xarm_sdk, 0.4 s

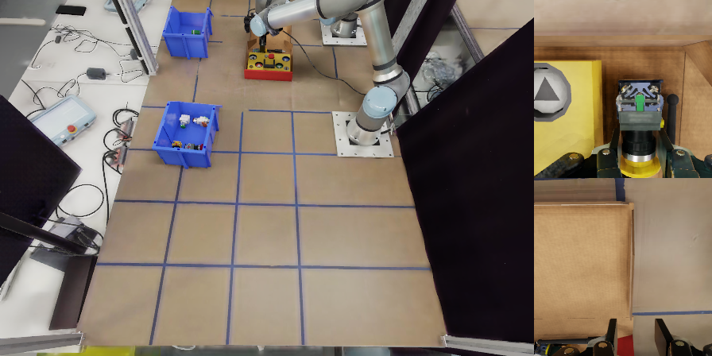R 304 -388 124, 1 51 -86, -100 3 0, 35. L 463 -149 28, 0 0 -100, -3 -100 0, 34. Camera 465 1133 1020, -3 -46 -89, -100 -1 3
right.set_servo_cartesian([303.6, -387.9, 124.3, 179.8, 30.4, -92.1])
right.set_gripper_position(344)
left.set_servo_cartesian([463.0, -149.2, 27.9, -179.9, 0.1, -1.8])
left.set_gripper_position(329)

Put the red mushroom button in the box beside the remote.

right.set_servo_cartesian([303.5, -387.7, 124.2, 179.7, 30.4, -92.1])
right.set_gripper_position(347)
left.set_servo_cartesian([463.3, -149.5, 88.2, -179.9, 0.1, -1.8])
left.set_gripper_position(374)
